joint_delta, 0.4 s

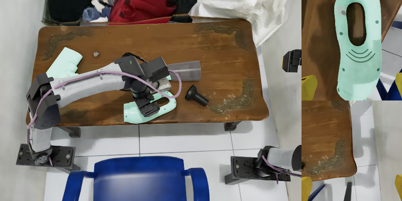R joints -14 76 96 -83 -7 -12, 271 -448 306, 47 1 -88, 0 -100 -1, 94. L joints -61 114 100 -67 -1 0, 205 38 125, 9 -13 -99, -87 -49 -2, 94. Camera -167 -9 1015, 38 3 -92, 6 -100 0

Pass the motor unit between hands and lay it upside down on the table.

L491535542476512512500
